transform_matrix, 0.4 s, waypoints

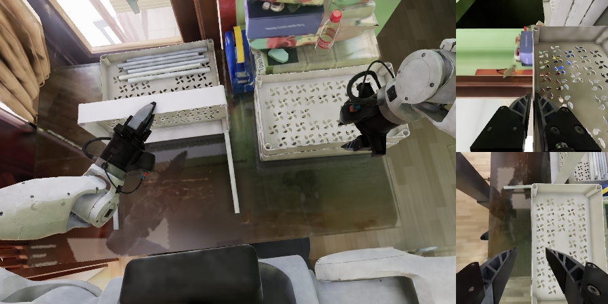R 287 -307 229, 1 26 -97, 100 -2 0, 47. L 412 122 220, 80 -59 -1, 0 1 -100, 4. Camera 96 -49 892, 27 1 -96, -11 -99 -4
right matrix: 0.020 1.000 0.007 0.287 0.966 -0.021 0.257 -0.307 0.257 0.002 -0.966 0.229; gripper: 0.047
left matrix: -0.594 -0.002 0.804 0.412 -0.804 0.007 -0.594 0.122 -0.005 -1.000 -0.006 0.220; gripper: 0.004

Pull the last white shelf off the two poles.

right matrix: 0.020 1.000 0.008 0.287 0.966 -0.021 0.257 -0.307 0.257 0.002 -0.966 0.229; gripper: 0.048
left matrix: -0.561 -0.263 0.785 0.480 -0.818 0.036 -0.574 0.099 0.123 -0.964 -0.236 0.250; gripper: 0.000
